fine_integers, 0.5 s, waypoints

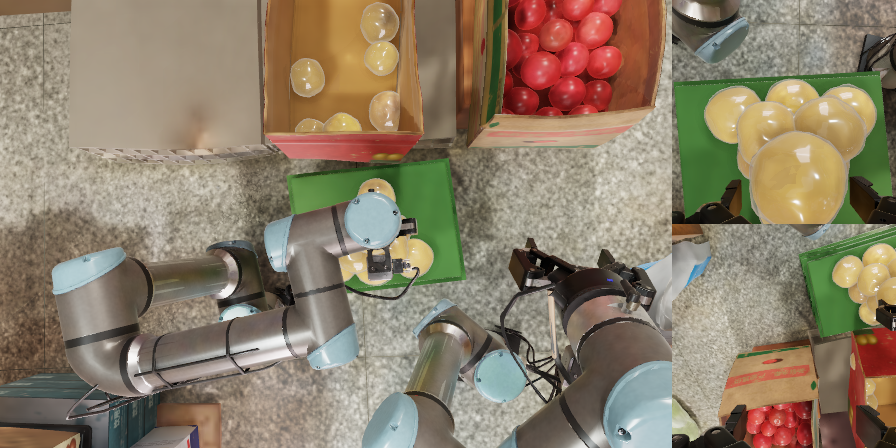R 261 -226 514, 46 -1 -89, 0 100 -1, 87. L 263 23 196, 0 0 -100, -24 97 0, 87. Camera 212 4 1205, 5 10 -99, 16 -98 -9
26146,-22556,51354,-60,26674,-136,8746,26282,2278,19603,3743,-31170,-25,8703

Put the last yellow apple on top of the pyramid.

26147,-22553,51356,-61,26673,-135,8760,26003,2455,23835,3744,-31195,-28,8756
